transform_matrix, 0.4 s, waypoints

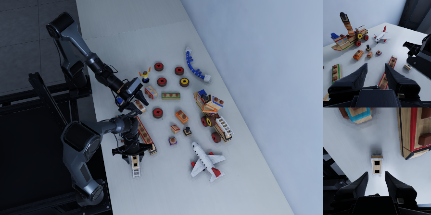R 186 -192 52, -3 -25 -97, 99 -12 0, 45. L 271 0 145, 60 -61 -51, -72 -69 -2, 47. Camera 180 -662 1129, 15 54 -83, 97 -26 0
right matrix: 0.111 0.993 -0.032 0.186 0.961 -0.115 -0.252 -0.192 -0.254 -0.003 -0.967 0.052; gripper: 0.045
left matrix: 0.346 -0.720 0.602 0.271 -0.379 -0.694 -0.612 0.000 0.859 -0.016 -0.512 0.145; gripper: 0.047

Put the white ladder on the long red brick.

right matrix: 0.116 0.992 -0.040 0.185 0.958 -0.122 -0.258 -0.202 -0.260 -0.008 -0.965 0.017; gripper: 0.046
left matrix: 0.346 -0.719 0.603 0.271 -0.378 -0.695 -0.612 -0.001 0.858 -0.016 -0.513 0.145; gripper: 0.048
